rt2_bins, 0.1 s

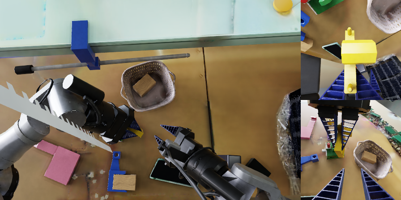R 326 -27 195, 54 67 -52, 84 -47 26, 38. L 326 45 197, -12 -51 -85, 81 -54 21, 16. Camera 253 2 924, 24 0 -97, 0 -100 0

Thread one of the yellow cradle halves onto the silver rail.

0 128 128 128 128 128 128 162 130 125 128 126 127 130 255
